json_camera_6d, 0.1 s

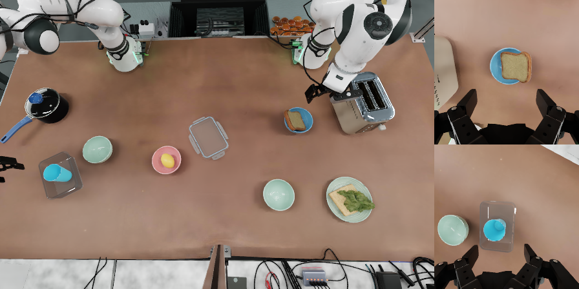R -781 112 836, 15 25 96, -83 55 -1, 85. L 403 -178 861, 3 32 95, -99 17 -3, 88. Camera 1038, -2 -32 -95
{"right": {"position": [-0.781, 0.112, 0.836], "rotation": [0.531, 0.794, -0.296, -0.834, 0.552, -0.013], "gripper": 0.085}, "left": {"position": [0.403, -0.178, 0.861], "rotation": [0.168, 0.931, -0.323, -0.985, 0.168, -0.027], "gripper": 0.088}}

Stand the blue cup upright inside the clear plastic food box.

{"right": {"position": [-0.781, 0.114, 0.837], "rotation": [0.523, 0.801, -0.291, -0.840, 0.542, -0.017], "gripper": 0.089}, "left": {"position": [0.403, -0.178, 0.860], "rotation": [0.168, 0.932, -0.323, -0.985, 0.168, -0.027], "gripper": 0.088}}
